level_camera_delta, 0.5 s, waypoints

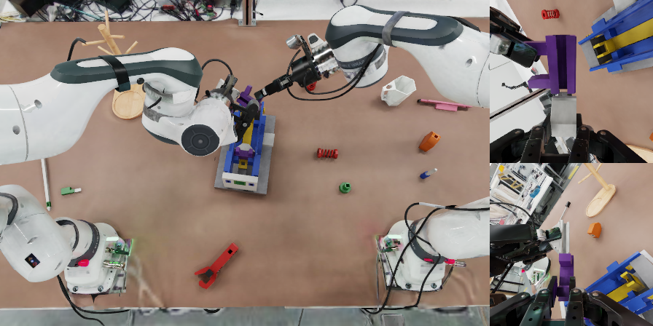R 44 727 477, -83 52 -18, 31 71 63, 17. L -59 728 493, 10 64 76, -48 70 -53, 32. Camera 1039, 0 94 34, 100 0 0

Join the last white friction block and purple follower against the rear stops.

R500500500500500500483 L505500496500500500468
